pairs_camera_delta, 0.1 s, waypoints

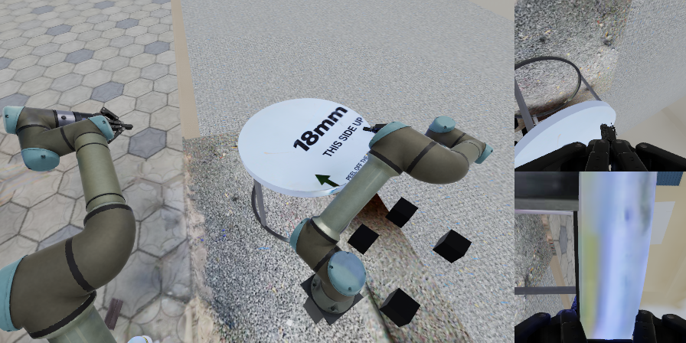R 499 -180 1204, -91 -27 31, -7 -64 -77, 47. L -470 -163 938, 64 -8 76, -26 -96 12, 1. Camera 1321, 0 -63 -77

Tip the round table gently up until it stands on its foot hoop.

R: position x=+6 y=+3 z=+5 rotation rx=-0.3 ry=-0.7 rz=-0.1 grip=-15 | L: position x=-1 y=+0 z=-1 rotation rx=+0.0 ry=-0.2 rz=-0.3 grip=-1
